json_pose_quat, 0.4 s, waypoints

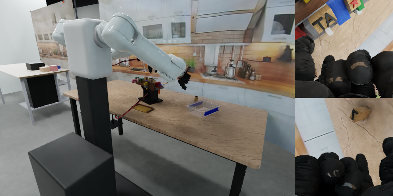R 626 -264 127, 13 -35 -93, -92 -38 2, 37, tips -13 -125 195, -15 -175 194, 6 -121 124, 17 -127 123, 27 -118 106. L 466 -66 253, 3 5 -100, 97 -24 2, 34, tips -9 115 197, -14 161 201, 3 115 136, 20 117 137, 34 114 113. Camera -528 -766 485, 75 57 -34, 60 -80 0
{"right": {"position": [0.626, -0.264, 0.127], "rotation": [0.112, 0.818, -0.544, 0.152], "gripper": 0.037, "thumb": [-0.013, -0.125, 0.195], "index": [-0.015, -0.175, 0.194], "middle": [0.006, -0.121, 0.124], "ring": [0.017, -0.127, 0.123], "little": [0.027, -0.118, 0.106]}, "left": {"position": [0.466, -0.066, 0.253], "rotation": [0.009, -0.788, -0.615, -0.027], "gripper": 0.034, "thumb": [-0.009, 0.115, 0.197], "index": [-0.014, 0.161, 0.201], "middle": [0.003, 0.115, 0.136], "ring": [0.020, 0.117, 0.137], "little": [0.034, 0.114, 0.113]}}

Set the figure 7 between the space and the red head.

{"right": {"position": [0.669, -0.289, 0.085], "rotation": [0.181, 0.812, -0.430, 0.351], "gripper": 0.035, "middle": [0.006, -0.121, 0.123]}, "left": {"rotation": [0.008, -0.789, -0.614, -0.026], "gripper": 0.036, "thumb": [-0.008, 0.115, 0.197], "little": [0.033, 0.114, 0.113]}}
